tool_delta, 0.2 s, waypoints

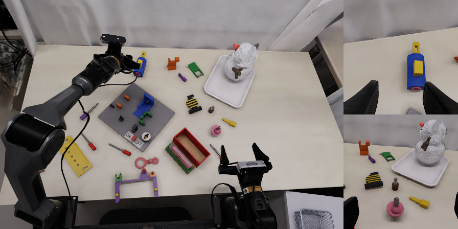R 296 667 189, -4 28 96, 99 -11 7, 100. L -117 675 534, 13 66 74, 98 0 -18, 46. Camera 859, 10 91 41, 99 -11 0

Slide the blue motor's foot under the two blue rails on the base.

L493517533500498500499
